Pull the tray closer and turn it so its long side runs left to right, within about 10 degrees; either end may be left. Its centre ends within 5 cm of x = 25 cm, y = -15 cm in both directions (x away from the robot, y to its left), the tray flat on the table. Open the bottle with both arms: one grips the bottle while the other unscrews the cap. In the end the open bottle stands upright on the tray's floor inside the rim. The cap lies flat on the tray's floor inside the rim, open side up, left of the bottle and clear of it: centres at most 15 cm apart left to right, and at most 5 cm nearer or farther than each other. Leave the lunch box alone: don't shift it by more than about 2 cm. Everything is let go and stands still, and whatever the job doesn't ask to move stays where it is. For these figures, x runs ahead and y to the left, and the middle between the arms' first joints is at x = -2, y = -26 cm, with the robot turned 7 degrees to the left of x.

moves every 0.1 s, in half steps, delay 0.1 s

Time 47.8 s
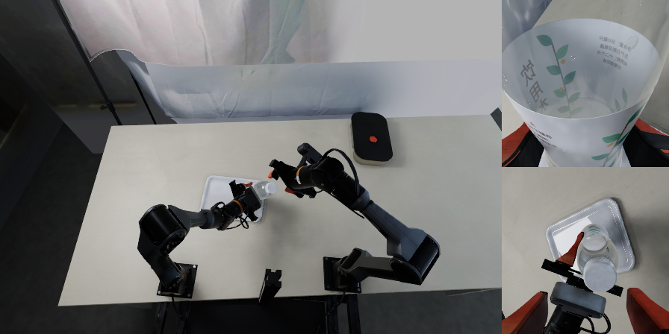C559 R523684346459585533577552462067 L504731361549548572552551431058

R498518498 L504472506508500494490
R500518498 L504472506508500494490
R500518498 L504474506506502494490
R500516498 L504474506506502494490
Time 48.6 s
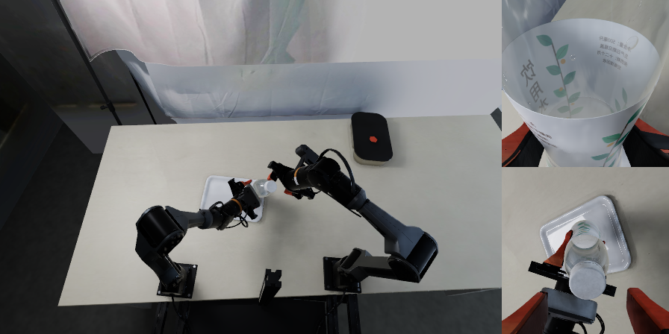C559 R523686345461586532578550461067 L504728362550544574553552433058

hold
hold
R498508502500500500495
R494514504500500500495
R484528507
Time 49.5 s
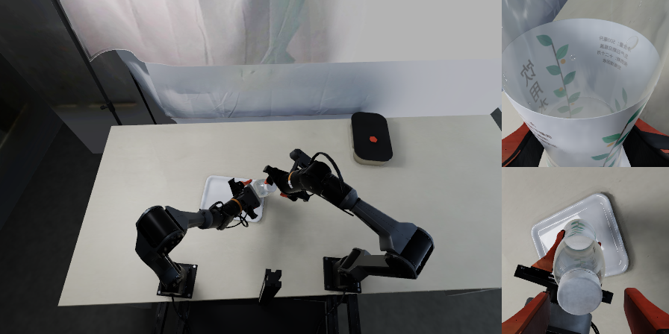C559 R520695347462587530579548462063 L504728362550544574553552433058

R485514511
R490504508
R492498506
R496496504
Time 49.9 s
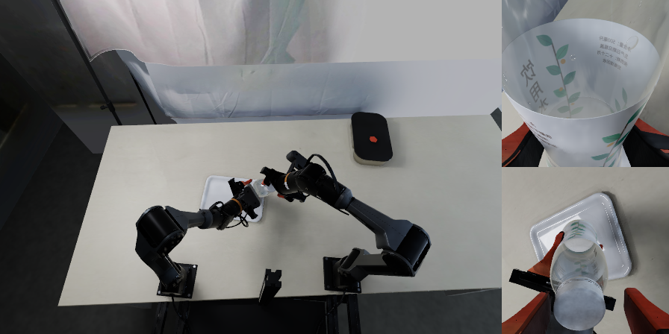C559 R518697347462587531579548462063 L504728362550544574553552433058

R496496504
R496496504
R496496504
R498496504
R498498502
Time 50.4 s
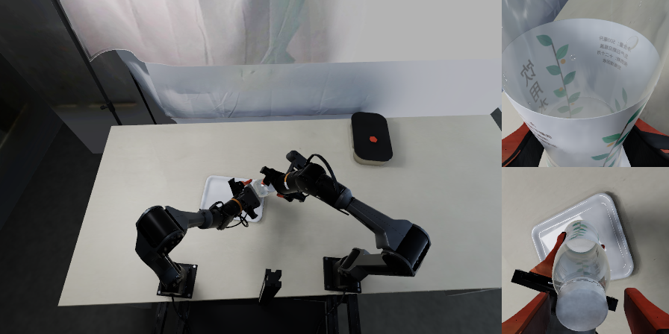C559 R518697348461587531578549462063 L504728362550544574553552433058

hold
hold
hold
hold
R500500500500500500460
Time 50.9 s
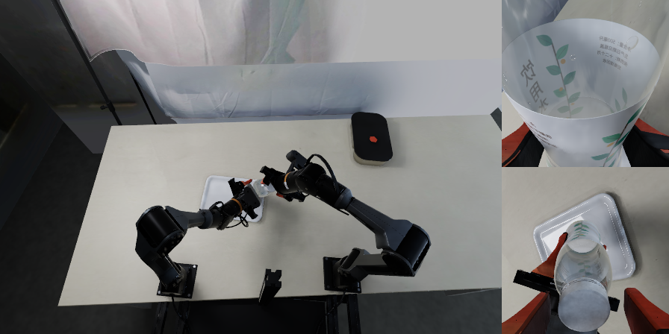C559 R518697348461586532578549461063 L504728362550544574553552433058

R500500500500500500460
R500500500500500500460
R502500498500500500462
R502500500500500500462
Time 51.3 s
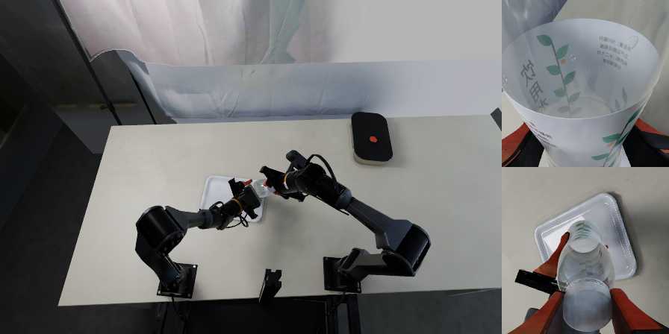C559 R517697348461586532578550462039 L505728362550544574553552433058

R502500500500500500462
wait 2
R500502498506486494490
R500500498515470487490
R502502498527440475490
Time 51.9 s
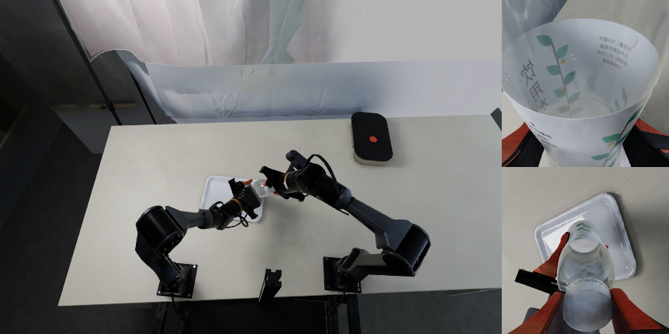C559 R517697348461586532580549466039 L505728362550544574553552433058

R502502500540416466490
R502502500546402460490
R502500498548398458490
R502500498548398458490
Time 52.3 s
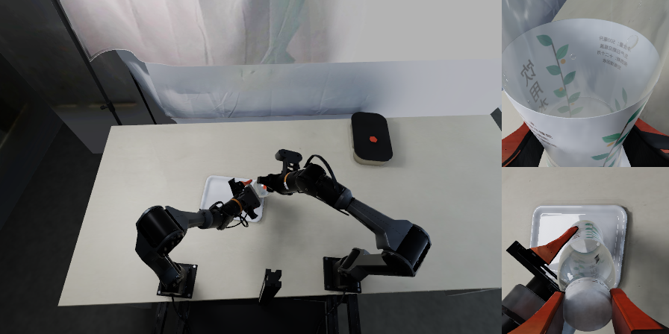C559 R517697348461586532592534519039 L504728362550545574553552433058

R502500498548398458490
R504500498548400458490
R504498496546400460490
R506496494546400460490
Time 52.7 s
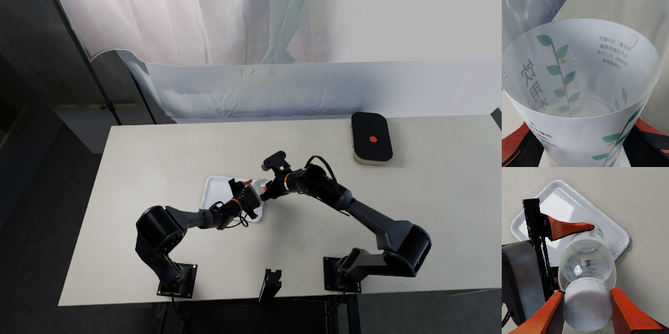C559 R517697348462586533568503573039 L504728362550545574553552433058

R508492494546400460490
R510488492542408462490
R512488491538414464490
R512486491525442475490
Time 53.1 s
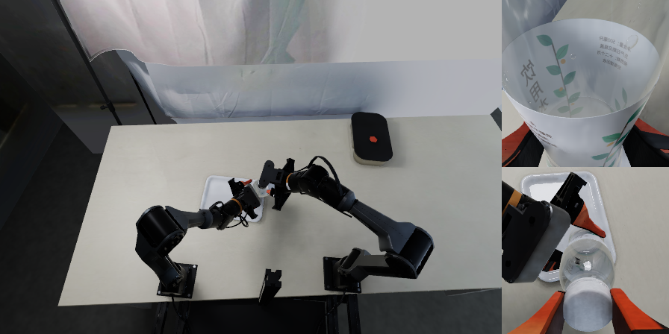C559 R518695348461586534518471594039 L504728362550544574553552433058

R514482491513466485490
R512482493504488494490
R510486494
R508490496
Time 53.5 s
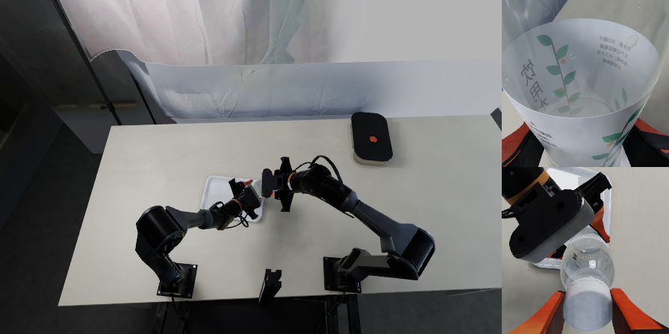C559 R519694347461586534501464593039 L505728362551544574553552433058

R508492498
R506492498
R506492496
R506494498
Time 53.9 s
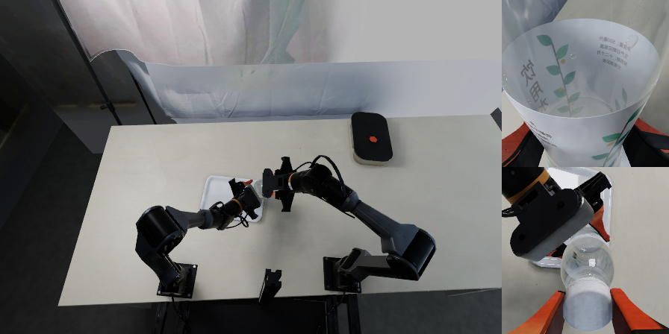C559 R520694347462586533501464593039 L505728362551544574553552433058

R502496500
hold
R496498502
R496498502
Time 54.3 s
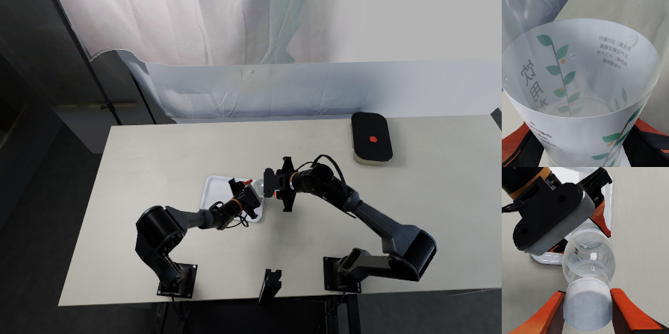C559 R520693347462587533502465594039 L505728362551544574553552433058

R496498502
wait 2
R500490498
R504484496
R506476496510504508490 L498502498498502498490
R510472498517510517490 L496502500496502498490
R502476508531514531490 L490506500490502490490
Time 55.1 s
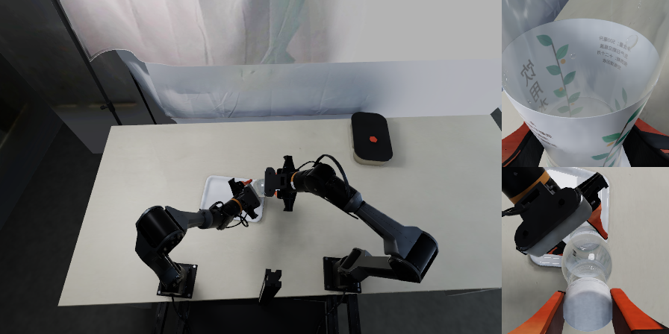C559 R521690346459584537505462592039 L505728362551544574554551433058

R493484516540516542490 L484510499485504483490
R483486515544512554490 L478516497477504477490
R475484511543508562490 L476520495473506473490
R470478501537500568490 L474522493471506471490
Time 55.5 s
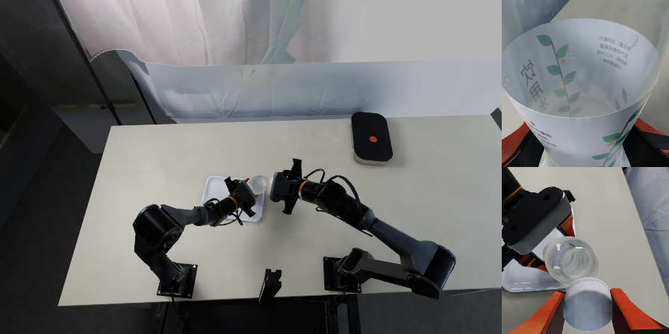C559 R520688349445560558525446580039 L501728364557544569559537428058

R466474490533492572490 L474522491469508471490
R471470479529486573490 L476526489467508470490
R475466473524482575490 L476530489467508470490
R478466459513474575490 L481534487471506475490
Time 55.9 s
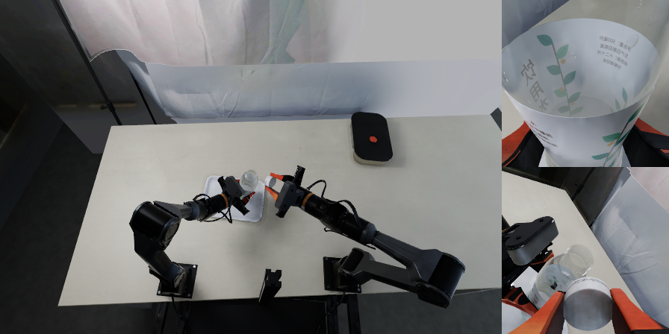C559 R516686348426524562543447573039 L497730364567542561562514423058

R478468447507466572490 L483538487475506481490
R483478441497462564490 L489538487482504489490
R485484439491458554490 L493538488488502493490
R490492451490468538490 L494532490492502498490
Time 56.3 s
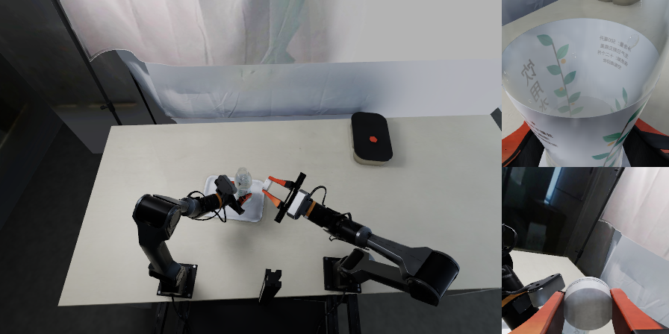C559 R513680341413492549548462579039 L496733363572541556561501421058

R494496464491476524490 L496526490
R499502480493486512490 L496520492
R499508488496492504490 L496516492
R498512492496496502490 L496514492
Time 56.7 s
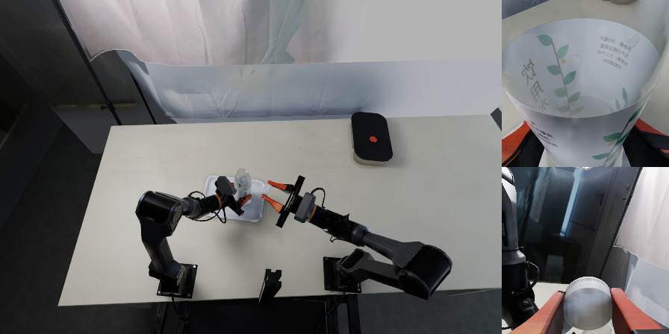C559 R512678337410484541544469584039 L496735363573541555561500421058

R498512494 L496514492
R498512494 L496516492
R498510494 L496512494
R500508494 L498508496
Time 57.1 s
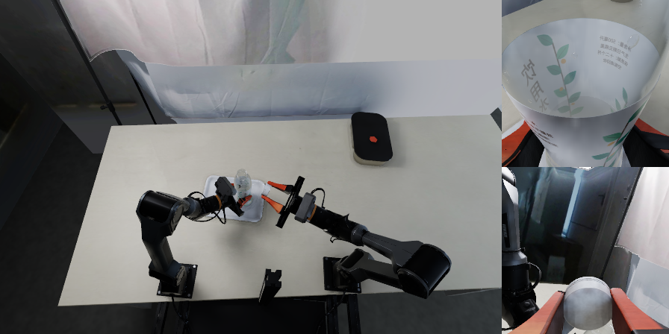C559 R512680337410484541544470585039 L495736362572542555561499420058

R500504496 L498504498
hold
hold
hold
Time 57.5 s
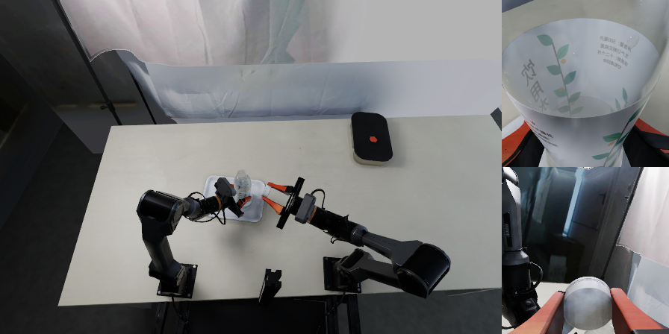C559 R512680336410484540543470585039 L495737362572543555561499420058

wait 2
L500500500500500500534
L500500500500500500534
L500500500500500500527
L498506500498498504508
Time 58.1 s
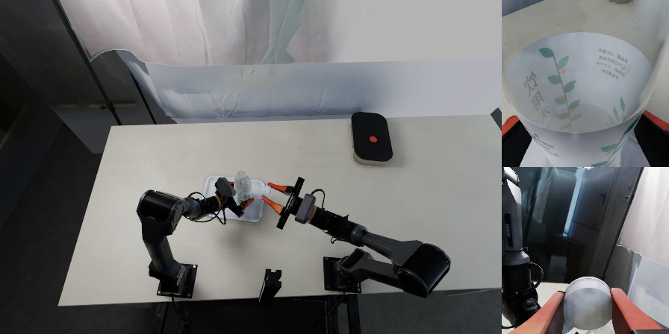C559 R512680336410484540543470585039 L496736362573541555560499420090

L496506500
L496506500
L496504502
L494500498
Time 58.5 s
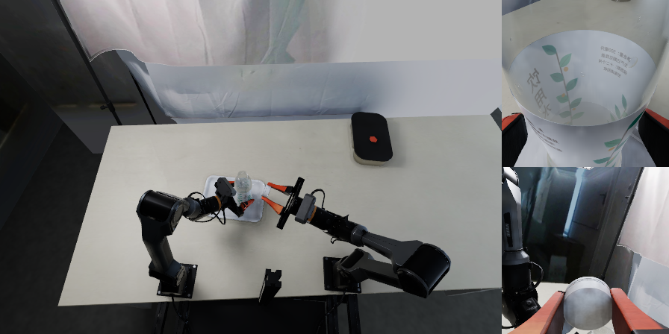C559 R512680336410484540543470585039 L495736362572542555560499420091

L490496494
L475486481
L459478470498500498500
L454460454492502492500
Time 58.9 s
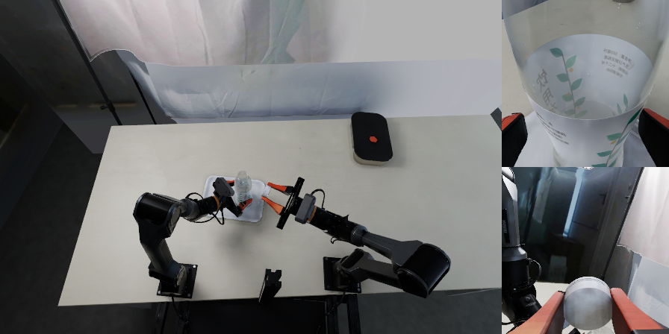C559 R512680336410484540543470585039 L492733361571541556562501421091

L457444442487504485500
L469422436475504473500
L481408437468504462500
L497400438456504454500
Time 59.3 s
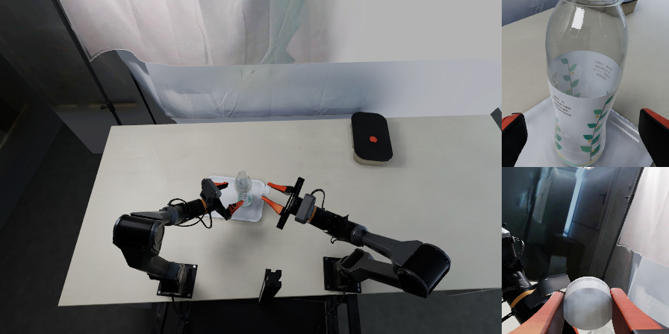C559 R512680336410484540543470585039 L485720353576537553561486422091

L507398438450504450500
L521402445446506447500
L530402453447506445500
L542408464447506445500
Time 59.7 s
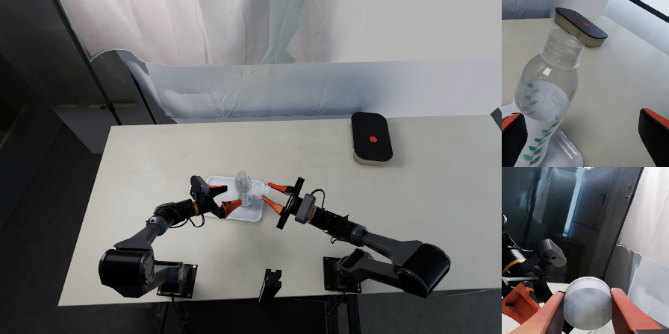C559 R512680336410484540543470585039 L487704344586526544551449431091

L549412470449504444500
L555412475449504442500
L555410479449502440500
L549416484452502446500
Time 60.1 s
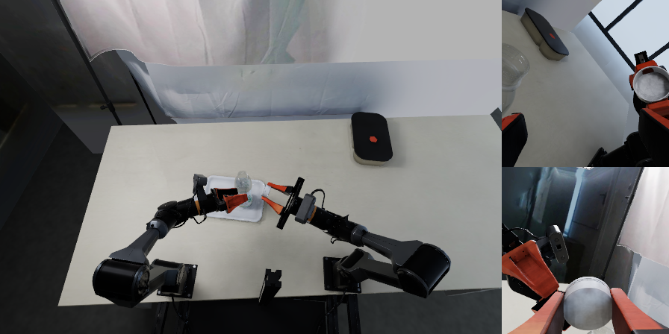C559 R512680336410484540543470585039 L496690339592510537529419449091

L541424486456502452500
L528446493468500464500
L520462495475500475500
L510478500487498485500
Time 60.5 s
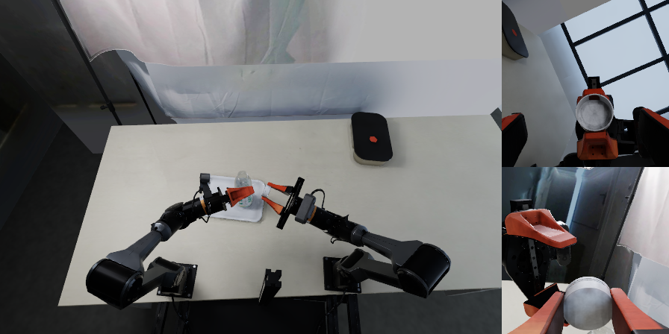C559 R512680336410484540543470585039 L501680337593496536509406467091

L506488502494500494500
L502492502
L502494500
L502496500
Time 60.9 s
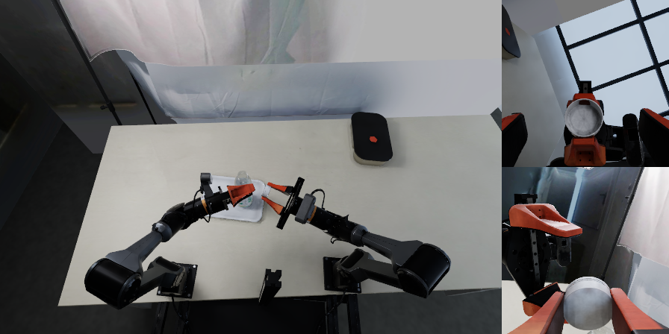C559 R512680336410484540543470585039 L502679337593494536506405469091

hold
hold
hold
hold
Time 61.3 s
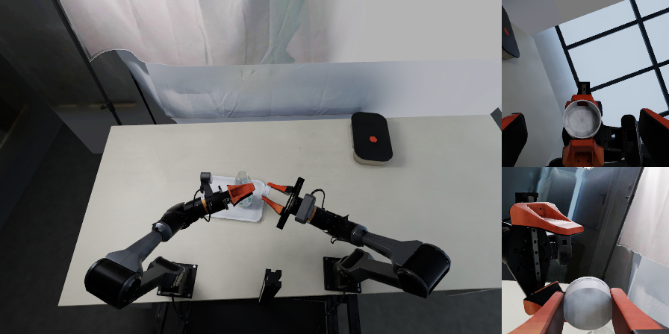C559 R512680336410484540543470585039 L502678338593494536506405469091

hold
L508502500500500500468
L516502501500500500469
L532504503500498500482
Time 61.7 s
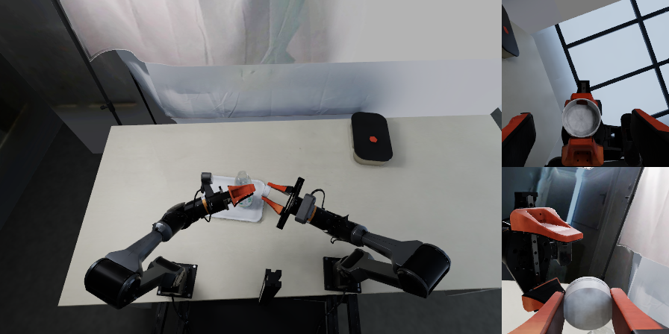C559 R512680336410484540543470585039 L503678337593494535506405469062

L544506508
L548508510
L546510510
L532510509
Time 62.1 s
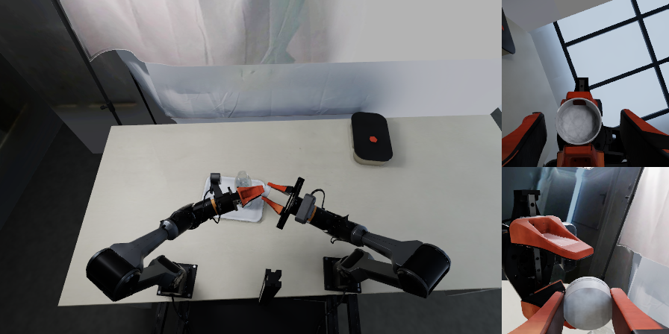C559 R512680336410484540543470585039 L511679337593494535505405469060

L522508509
L510506508
L506506506
L502506506
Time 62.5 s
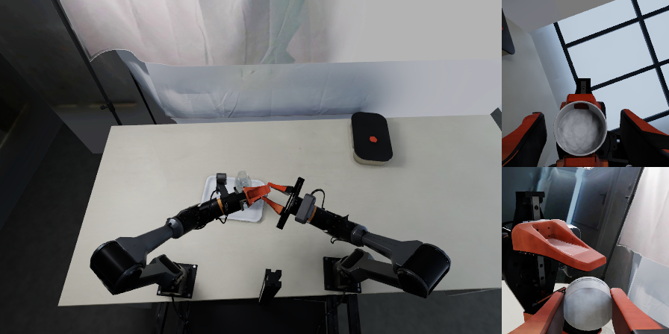C559 R512680336410484540543470585039 L513679337593494536506405469060

L502506506
L502506506
L502506506
L500504504
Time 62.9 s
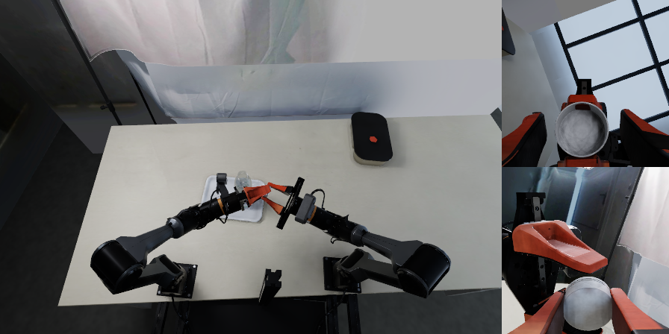C559 R512680336410484540543470585039 L513680337593494536506405469060

hold
hold
hold
L500500500500500500460
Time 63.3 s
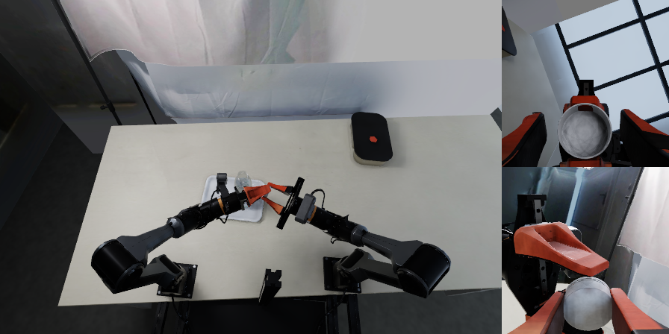C559 R512680336410484540543470585039 L513680338593494536506405469060

L500500500500500500460
L500500500500500500460
L500502500500500500462
L500502500500500500462
